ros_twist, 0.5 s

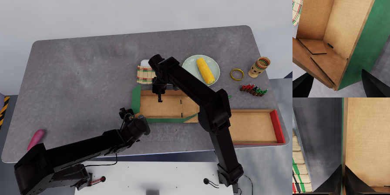R 398 -20 57, 2 25 -97, -100 4 -1, 2. L 263 89 73, 73 -7 -68, -67 -29 -69, 61. Camera 0 -14 878, 41 4 -91, -2 -100 -5

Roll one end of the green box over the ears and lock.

right_twist: {linear: {x: 0.000, y: 0.000, z: 0.000}, angular: {x: 0.00, y: 0.00, z: 0.00}}
right_gripper: {position: 0.000}
left_twist: {linear: {x: 0.004, y: -0.014, z: -0.007}, angular: {x: 0.22, y: 0.25, z: -0.54}}
left_gripper: {position: 0.051}
